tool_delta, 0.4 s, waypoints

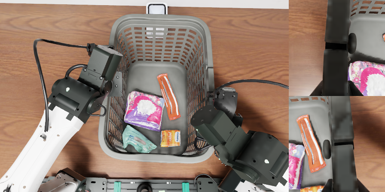R 191 625 184, 3 74 68, 100 2 -6, 17. L -91 637 286, 6 82 57, 100 -6 -3, 19. Camera 898, 2 94 34, 100 -2 0

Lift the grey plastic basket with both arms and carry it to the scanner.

R492504509500502495532 L498495510507504502531
